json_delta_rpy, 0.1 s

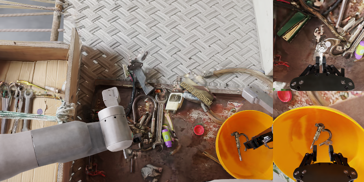R 277 -286 61, -5 21 -98, 51 -83 -21, 27. L 265 79 62, 1 -8 -100, 29 -96 8, 5. Camera 131 53 988, 31 0 -95, 1 -100 0

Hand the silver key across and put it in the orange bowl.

{"right": {"position": {"x": 1.3, "y": -0.6, "z": 4.5}, "rotation": {"roll": 0.2, "pitch": -0.1, "yaw": -0.3}}, "left": {"position": {"x": 0.8, "y": -0.4, "z": 1.2}, "rotation": {"roll": -0.3, "pitch": 0.1, "yaw": -0.1}, "grip": 0.00}}
